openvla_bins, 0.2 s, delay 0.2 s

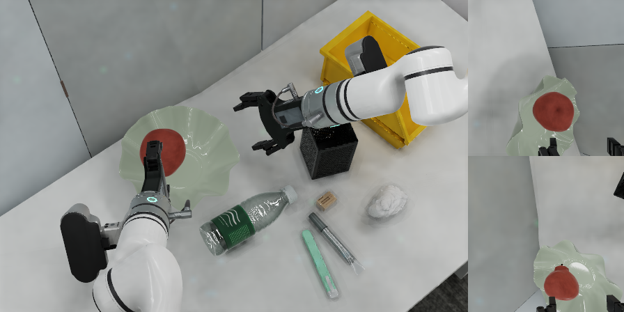R 28 -48 988, -63 13 76, 43 88 20, 62. L -115 21 967, -2 -36 93, -12 -92 -36, 60. Camera 1011, 0 -50 -87

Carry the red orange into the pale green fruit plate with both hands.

127 129 127 127 128 126 255 128 128 128 128 129 128 255
